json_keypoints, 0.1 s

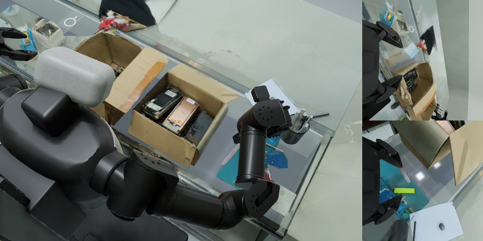R 466 -341 47, 3 27 -96, 76 -63 -16, 92. L 269 443 275, 73 -32 -60, -39 -92 1, 92. Camera -163 -460 1216, 42 27 -87, 54 -84 0
{"right": {"points": [463.1, -373.7, 162.2, 423.6, -305.4, 55.8, 508.7, -376.6, 37.9]}, "left": {"points": [181.1, 481.7, 346.4, 247.5, 391.7, 275.2, 291.2, 495.3, 273.8]}}

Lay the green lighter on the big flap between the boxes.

{"right": {"points": [474.9, -368.4, 165.0, 432.6, -314.7, 51.5, 517.2, -387.8, 40.9]}}
